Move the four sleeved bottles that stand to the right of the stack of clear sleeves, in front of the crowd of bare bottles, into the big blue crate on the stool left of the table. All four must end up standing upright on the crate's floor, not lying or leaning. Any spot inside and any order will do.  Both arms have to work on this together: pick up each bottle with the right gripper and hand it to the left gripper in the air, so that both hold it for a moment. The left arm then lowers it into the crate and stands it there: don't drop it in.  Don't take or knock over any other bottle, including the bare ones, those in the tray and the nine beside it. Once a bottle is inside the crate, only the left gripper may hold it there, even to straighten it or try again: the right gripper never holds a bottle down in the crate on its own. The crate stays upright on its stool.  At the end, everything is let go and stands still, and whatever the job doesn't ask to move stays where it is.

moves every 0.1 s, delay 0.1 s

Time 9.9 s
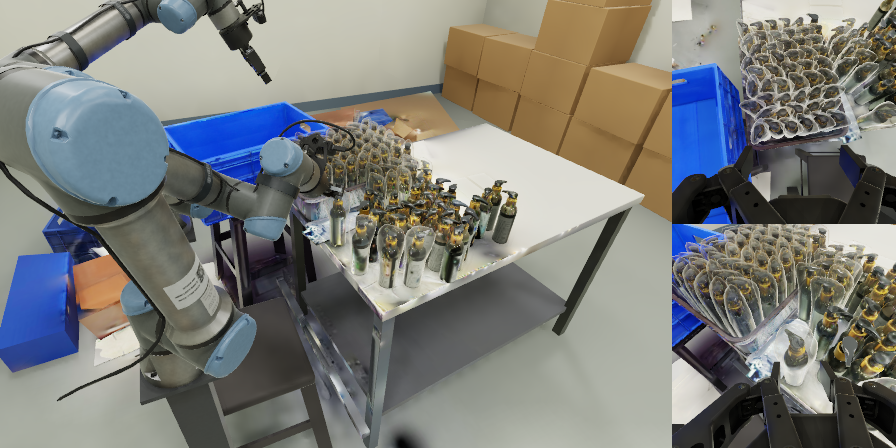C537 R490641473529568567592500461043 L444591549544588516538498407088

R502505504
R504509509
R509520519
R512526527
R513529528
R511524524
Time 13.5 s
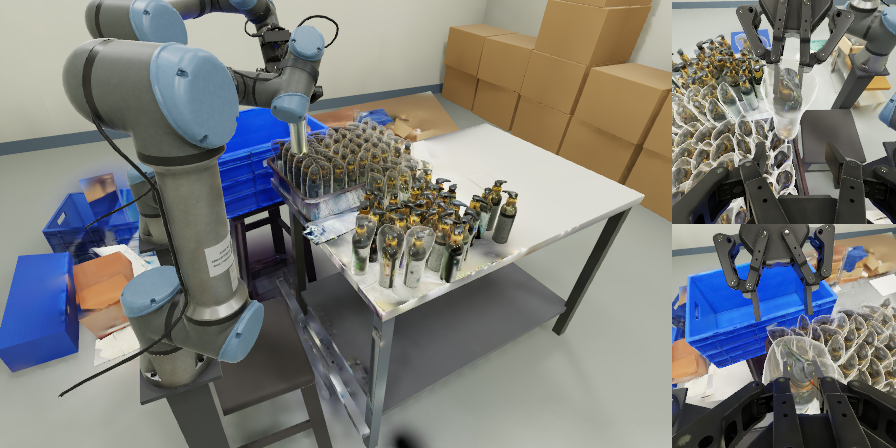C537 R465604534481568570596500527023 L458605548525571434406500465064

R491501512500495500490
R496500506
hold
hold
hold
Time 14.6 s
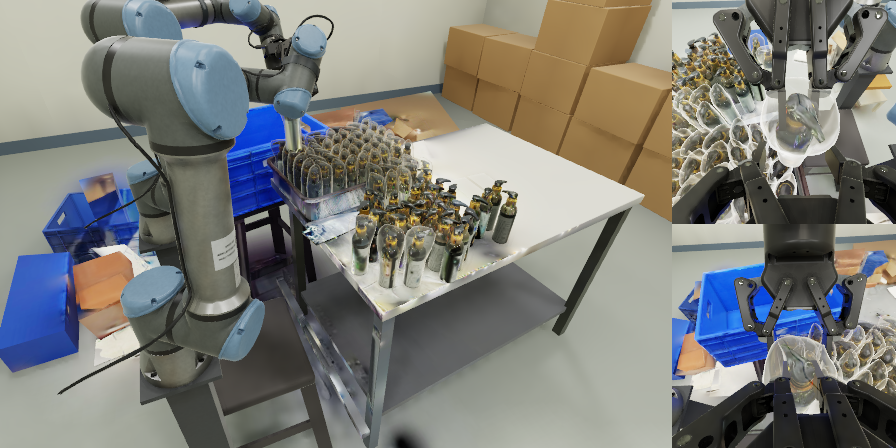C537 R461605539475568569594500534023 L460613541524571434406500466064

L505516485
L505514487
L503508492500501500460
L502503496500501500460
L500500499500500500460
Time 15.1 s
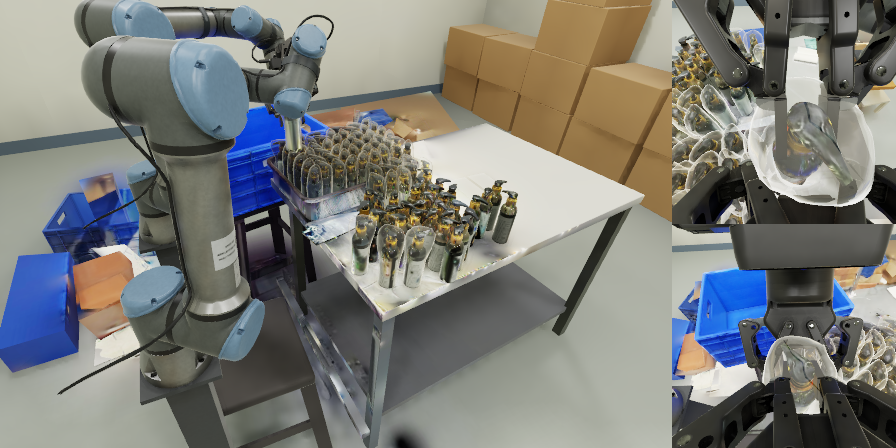C537 R461605539475568569594500534023 L463620535524571434406500466054

L500500500500500500460
L500500500500500500460
L500500500500500500460
L500500500500500500460
R500500500500500501514
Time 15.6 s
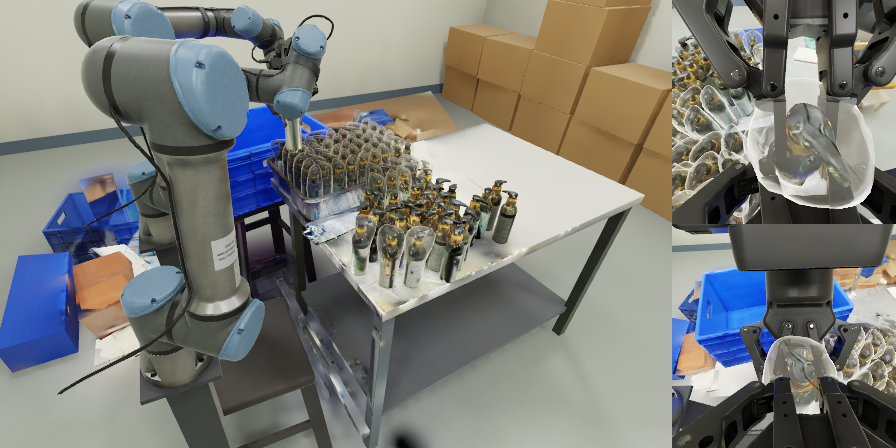C537 R461605539475568569594500534023 L463620535524571434406500466041

R500500500500500501512
R502494494500500500512
R505489488500500500505
R513485469500503500508 L499500508
R518485456500506500508 L499500516500498500490
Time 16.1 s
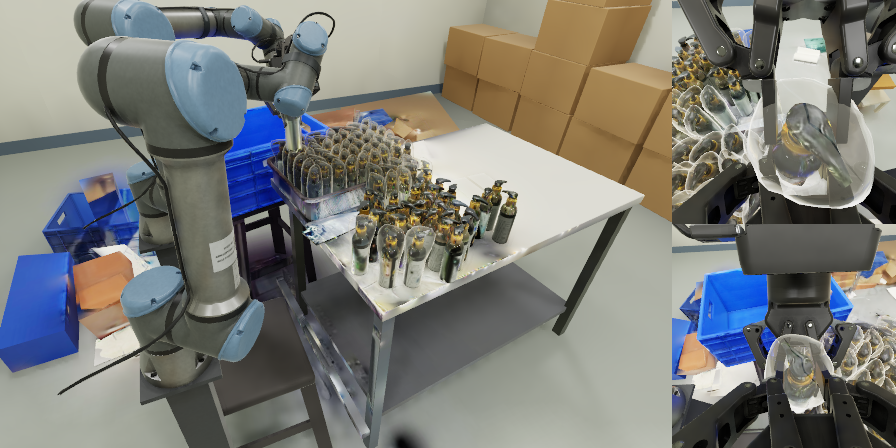C537 R462602536475568569594500534035 L463620535524571434406500466040

R526500440500513500508 L496500539500496500490
R529515435499518500500 L495500554500494500490
R532526431500521500500 L493500570500492500490
R532525431500521500500 L493500573499492500490
R532526431500521500500 L492500576499491500490
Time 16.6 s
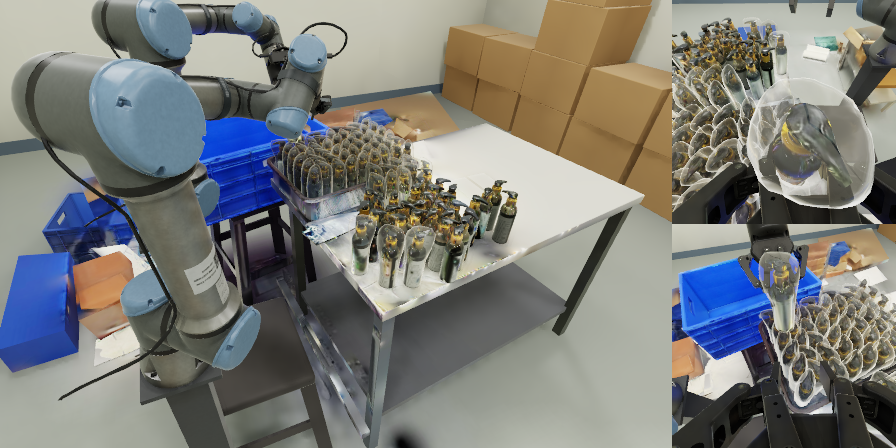C537 R474605509491568573599500512043 L461620556529571436409500458040

R532526430499521500500 L492500576500492500490
R532526430499520500500 L492500576500491500490
R532526430500520500500 L493500576500492500490
R532526431500521500500 L493501576500491500490
R531526431500521500500 L493501576500491500490
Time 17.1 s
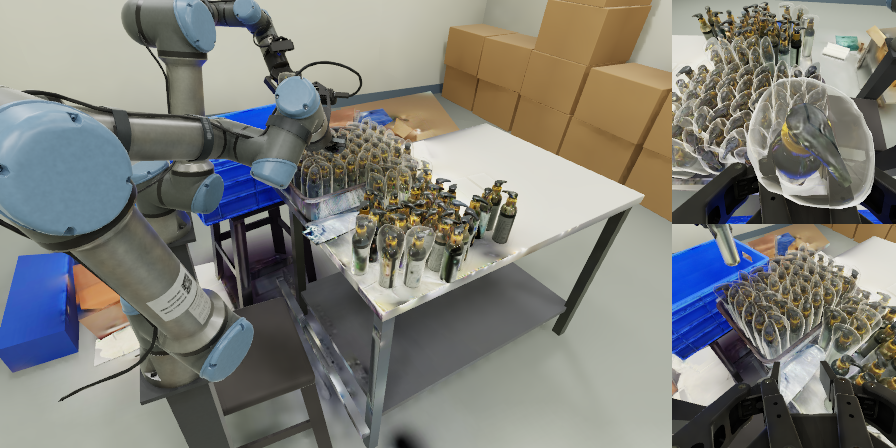C537 R488616478515568572598500479043 L458619590538571440416500447040

R531531432500521500500 L492508575500490500490
R530536434500521500500 L493514575500490500490
R525544443500514500500 L493531567500491500490
R521547450499506500500 L494542561500492500490
R513541466 L495559544499495500490
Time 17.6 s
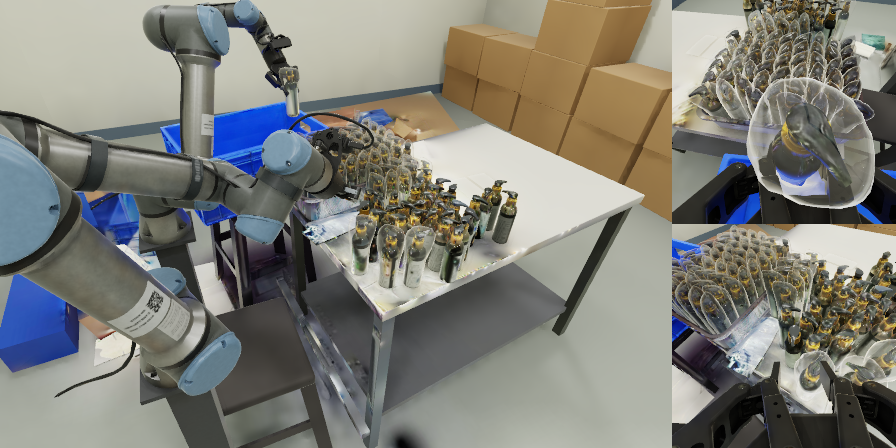C537 R501632450535568565588500453043 L455626623546571447424500435040

R508530478 L497565534
R503514491 L499569517
R501507495 L499568509
L499551501
L500535500
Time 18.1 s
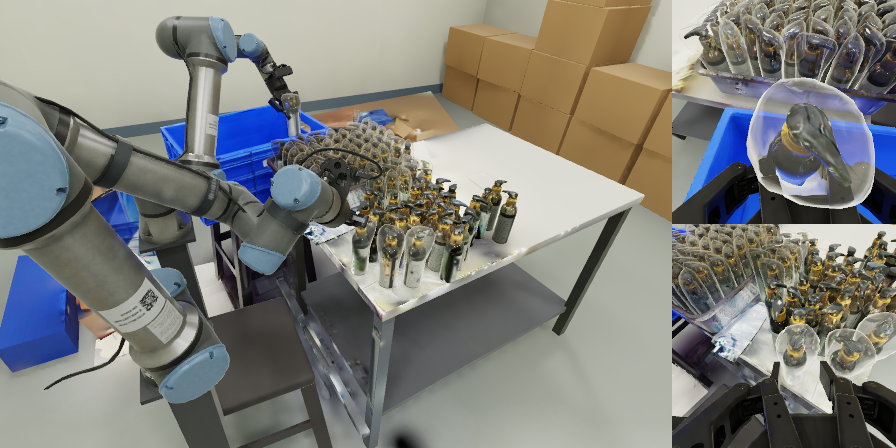C537 R504641442535568564588500453043 L454655634548570448427500432040

L500515500
L500508500
hold
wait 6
R503505505 L500507500
R505510509 L500514500
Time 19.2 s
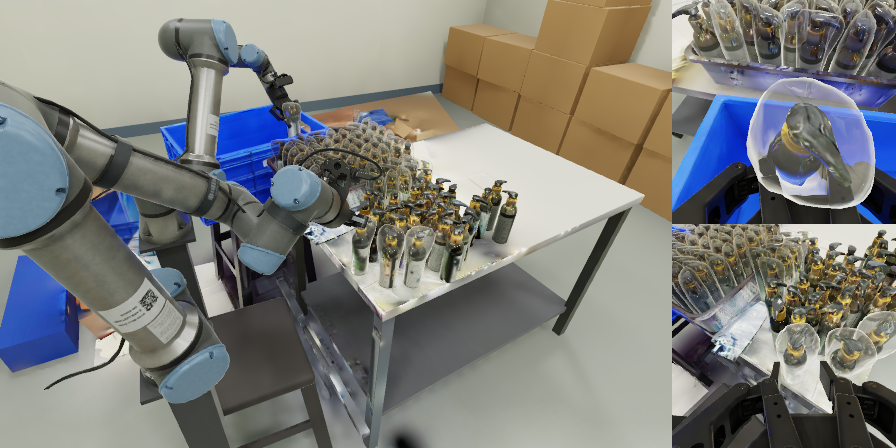C537 R504641442534568564588500453043 L454661634548570448426500432040

R511521520 L500534500
R514527526 L500548499
R515529528 L500563499
R513523523 L500567499
R510518518 L500569499
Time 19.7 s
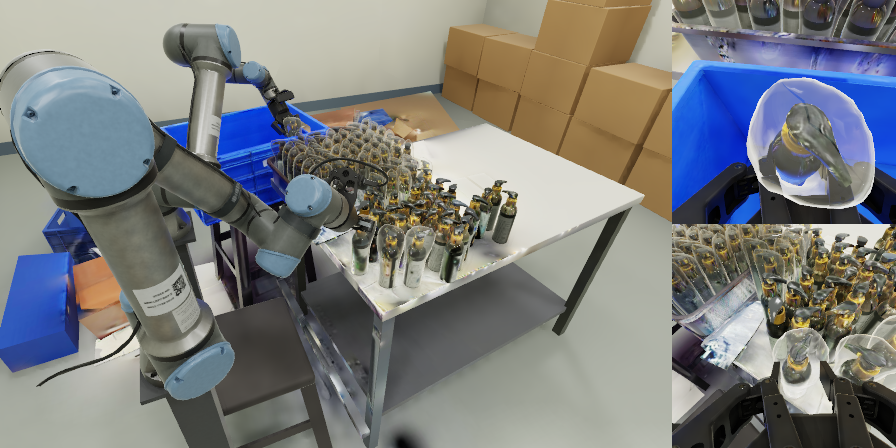C537 R509651451534569564588500453043 L454680635548571448426500432040

R508515515 L500567499
R506512513 L500553499
R506510511 L500541499
R504506507501500500460 L500525499
R502503503501500500460 L500518499
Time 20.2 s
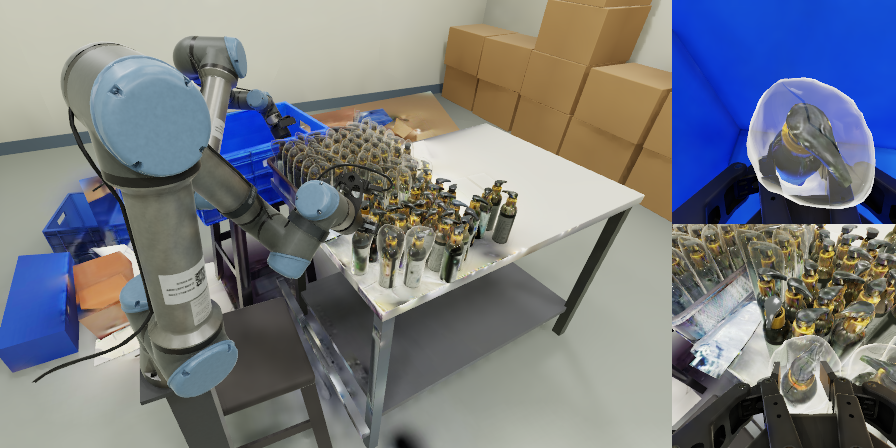C537 R512657457534569564588500453042 L454705635548571448426500432040

R500500501500500500460 L500510500
R500501501500500500476 L500507499
R500501500500500500477 L500504500500501500524
R500500500500500500477 L500502500500500500524
R500501500 L500501500500500500524
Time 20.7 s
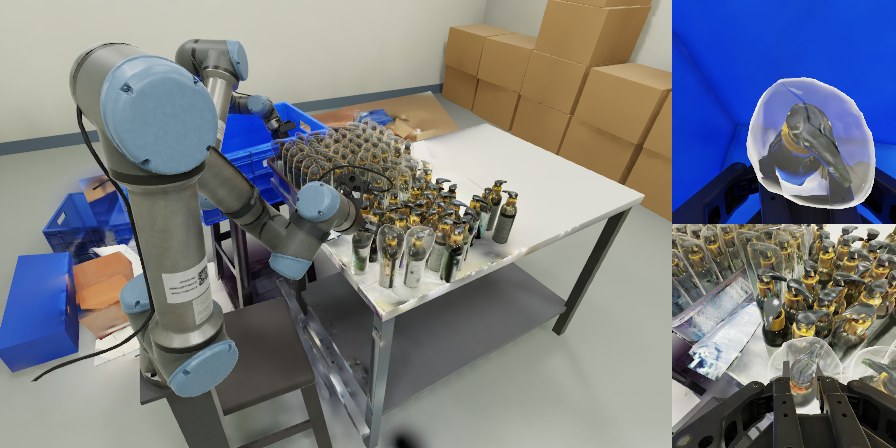C537 R512657457535568565588500453023 L454709634548570448426500432044

L500500500500500500516
hold
hold
hold
hold
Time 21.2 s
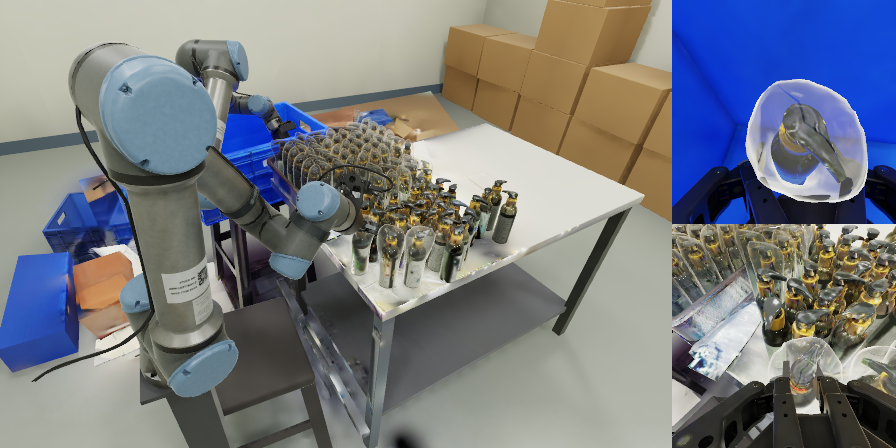C537 R512658457535568564588500453023 L454709635548570448426500433064

R500492500 L495494504
R500483500 L491487509
R500462500 L484473517
R500448500 L481463522
R499430500 L483446519
R498424500 L489435512
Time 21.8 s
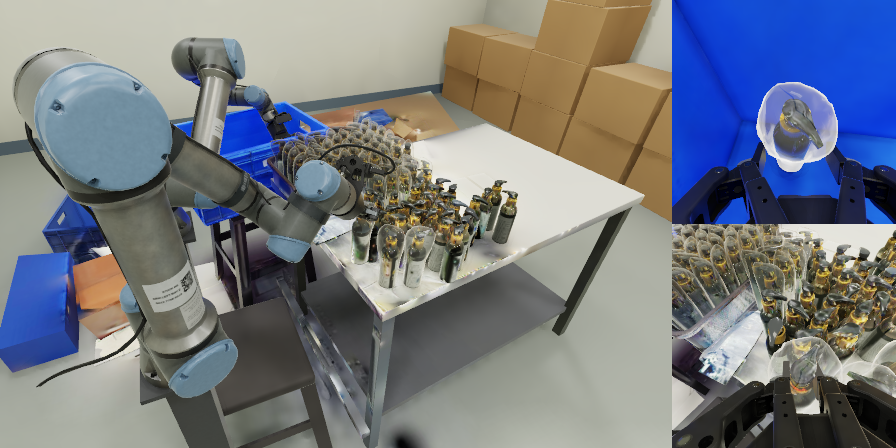C537 R512644457534569564588500453023 L448699640548570447426500433064

R498418500 L496424505
R499419500 L498422503
R492424512501497500490 L500420501
R484429524501495500490 L500419501
R470455546501487500490 L501420496
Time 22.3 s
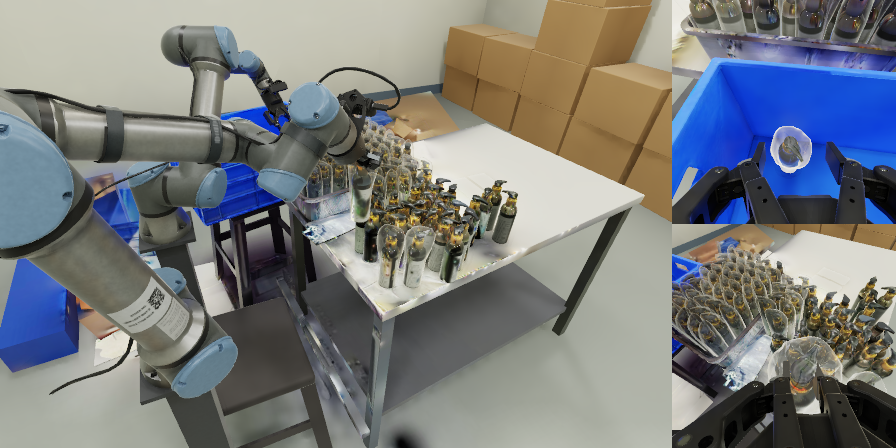C537 R510610459533569565589500454023 L446666642548570447426500433064

R464475558500482499490 L501420491
R458497568500478500490 L503425476501501500500
R458500568500480500490 L505429465501502500500
R458504568500480500490 L507442448501506500500
R458502568501480500490 L508452439500509500500
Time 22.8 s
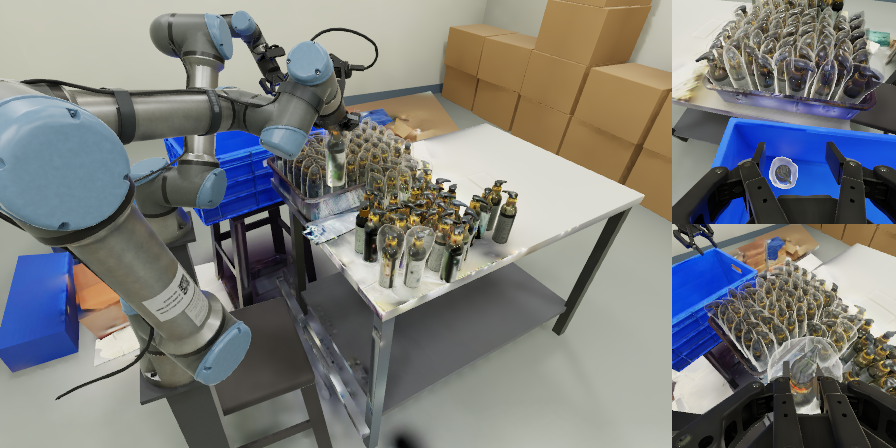C537 R493602486514569571598500480023 L447633633547571447425500434064

R458502568501480500490 L509466430500511500500
R457503568501480500490 L510473427500510500500
R458503569500480500490 L509479424500509500500
R458503569500480500490 L510480423500509500500
R460503565500481500490 L509480423500509500500
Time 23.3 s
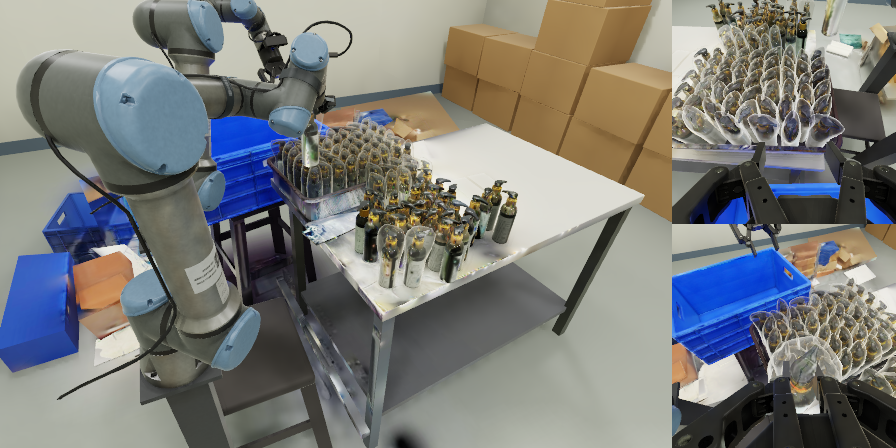C537 R475603517491568572599500512023 L451618601538571440416500446064

R461503561500482500490 L510480423500509500500
R472502545500487500490 L509481423500509500500
R480501532500491500490 L510481423500509500500
R492501514500496500490 L509482427500509500500
R496499506 L509483430500508500500
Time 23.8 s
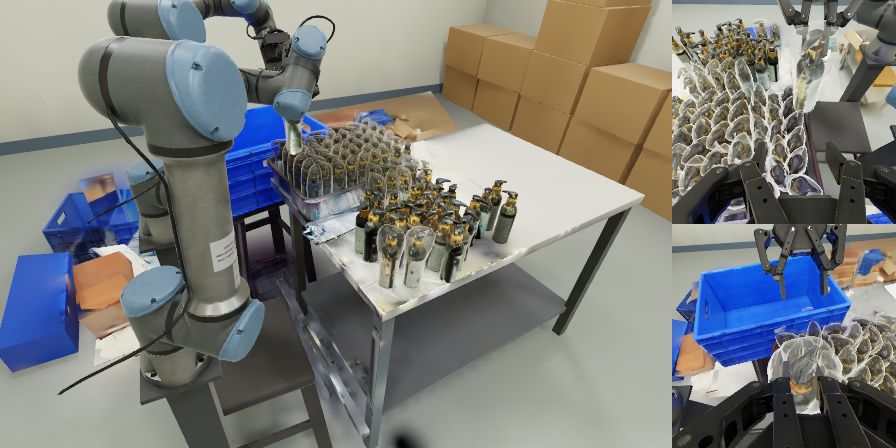C537 R462605538476569569594500533023 L456610567529571435409500459064

L507487448500506500500
L505491464500504500500
L502496485
L500499493
hold
